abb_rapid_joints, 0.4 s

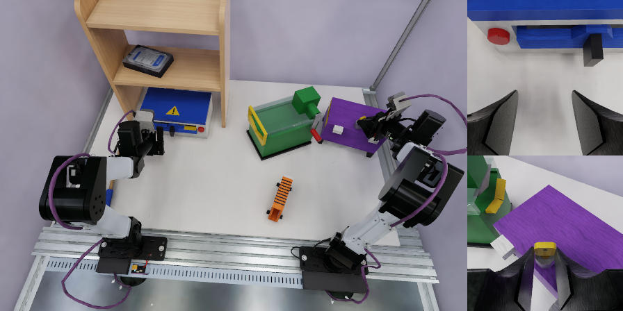R joints -33 99 57 16 -60 -23, 430 -414 171, 85 49 -21, 50 -87 -1, 23. L joints 2 85 26 29 4 3, 367 309 64, 87 -3 -50, -4 -100 -1, 60. Camera -180 0 888, 52 2 -85, 6 -100 2
T_ROB_R: MoveAbsJ [-32.6,99.4,57.0,15.7,-60.4,-22.8], vmax, fine, tool0;
T_ROB_R: g_MoveTo 23.2;
T_ROB_L: MoveAbsJ [2.2,84.5,25.8,28.7,3.9,3.0], vmax, fine, tool0;
T_ROB_L: g_MoveTo 60.1;

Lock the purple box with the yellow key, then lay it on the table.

T_ROB_R: MoveAbsJ [-32.4,100.9,55.5,18.1,-59.2,-22.8], vmax, fine, tool0;
T_ROB_R: g_MoveTo 0.0;
T_ROB_L: g_MoveTo 60.3;
